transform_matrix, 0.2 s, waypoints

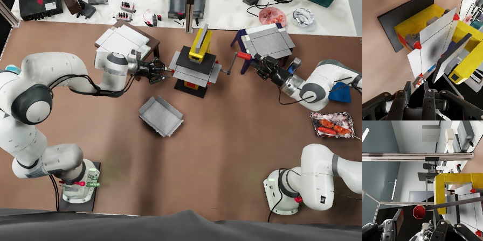R 510 -307 369, 61 79 0, 0 0 -100, 54. L 489 98 245, 13 -88 -45, 72 -23 66, 26. Camera -145 14 1286, 35 0 -94, 5 -100 2
right matrix: 0.791 0.000 0.611 0.510 -0.611 -0.005 0.791 -0.307 0.003 -1.000 -0.003 0.369; gripper: 0.054
left matrix: 0.683 0.718 0.134 0.489 0.413 -0.228 -0.882 0.098 -0.602 0.658 -0.452 0.245; gripper: 0.026

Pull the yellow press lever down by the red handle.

right matrix: 0.792 0.000 0.611 0.530 -0.611 0.000 0.792 -0.256 0.000 -1.000 -0.001 0.370; gripper: 0.048
left matrix: 0.681 0.719 0.137 0.488 0.417 -0.227 -0.880 0.098 -0.602 0.657 -0.454 0.246; gripper: 0.027
